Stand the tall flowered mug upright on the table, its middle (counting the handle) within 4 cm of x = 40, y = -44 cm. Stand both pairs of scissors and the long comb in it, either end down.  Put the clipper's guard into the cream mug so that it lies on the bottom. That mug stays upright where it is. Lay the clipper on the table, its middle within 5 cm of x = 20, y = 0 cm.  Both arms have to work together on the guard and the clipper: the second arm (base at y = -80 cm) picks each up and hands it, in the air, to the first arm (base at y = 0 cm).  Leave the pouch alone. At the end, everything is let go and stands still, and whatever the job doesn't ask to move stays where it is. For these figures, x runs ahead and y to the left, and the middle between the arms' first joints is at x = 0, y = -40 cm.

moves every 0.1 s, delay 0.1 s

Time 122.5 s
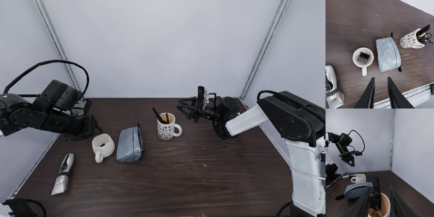C539 R518597374404480521522494597037 L440603337529583549594467500023

R503508502499502499500
R500505501
R499503501
R499503500
R499503500
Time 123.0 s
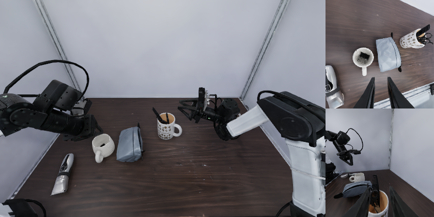C539 R519599375405481523525494597037 L440603337529583549594467500023

R499503500
R499503500
R499503500
R499503500
R499503500
R499502500
R499502500
R499502500
R499502500
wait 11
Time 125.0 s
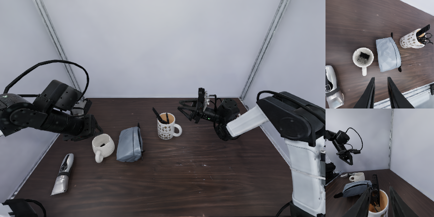C539 R519599375405482523525495597037 L440603337529583549594467500023

hold
hold
hold
hold
hold
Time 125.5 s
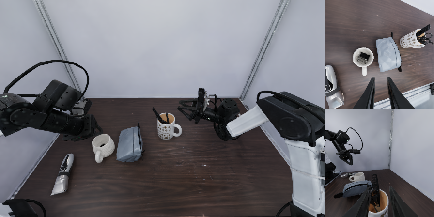C539 R519599375405482523525495597037 L440603337529583549594467500023

done
